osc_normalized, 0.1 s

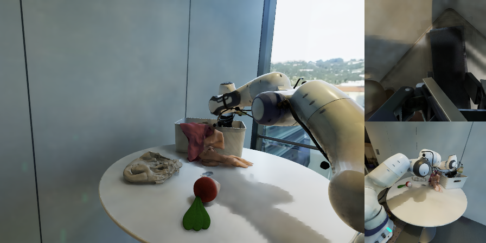R 707 -498 64, 15 -32 -93, -95 20 -23, 45. Camera 32 486 331, 73 -66 -15, -67 -74 4

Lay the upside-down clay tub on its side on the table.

[-0.020, 0.018, 0.015, 0.024, -0.018, -0.108, -0.02]
